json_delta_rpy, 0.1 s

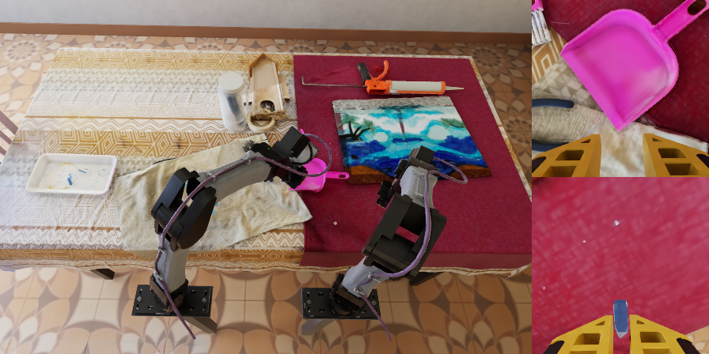R 265 -387 80, 12 -8 -99, -44 -90 1, 6. L 355 -109 113, 37 -36 -86, -71 -71 -1, 23. Camera -148 -16 955, 50 0 -87, 1 -100 1

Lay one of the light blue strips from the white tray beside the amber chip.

{"right": {"position": {"x": -1.4, "y": 21.0, "z": -7.0}, "rotation": {"roll": 0.4, "pitch": 1.2, "yaw": 3.9}, "grip": 0.00}, "left": {"position": {"x": 12.8, "y": 24.6, "z": -3.2}, "rotation": {"roll": 0.5, "pitch": 1.0, "yaw": 4.5}, "grip": 0.25}}
